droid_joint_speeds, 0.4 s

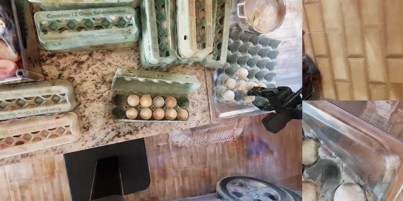R joints 89 -72 -72 -81 28 -50 51, 204 -647 64, 3 -4 -100, 87 49 1, 38. L joints -3 11 29 -147 -4 70 -52, 488 322 287, 92 -30 -25, -31 -95 -1, 95. Camera 307 -89 694, -7 -22 -97, -14 -96 23

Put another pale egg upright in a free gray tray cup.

[0.00, 0.00, 0.00, 0.00, 0.01, 0.00, -0.01, 0.66, 0.00, 0.00, 0.00, 0.00, 0.00, 0.00, 0.00, 0.00]
